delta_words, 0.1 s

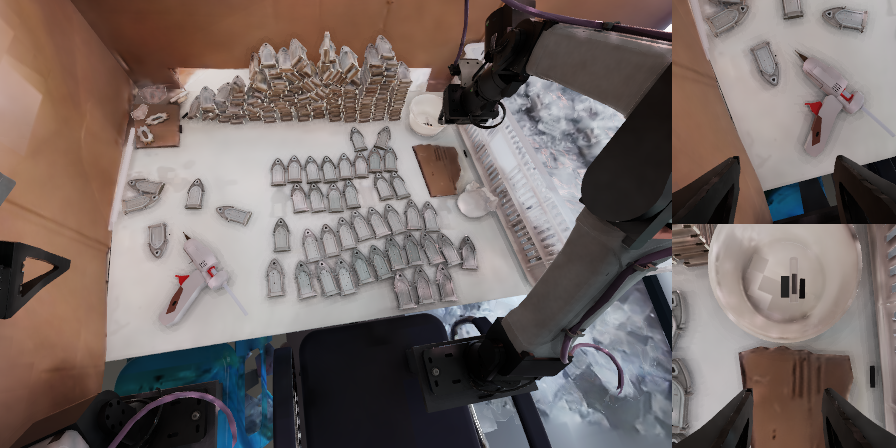R 287 437 463, -3 92 39, 100 0 7, 36. L -316 305 80, 4 91 41, 99 0 -10, 50. Camera 548, 6 91 41, 100 -6 0

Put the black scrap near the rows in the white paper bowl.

R left 9 up 31 near 3 tipaway 3 open 34 L right 0 tipaway 0 close 1
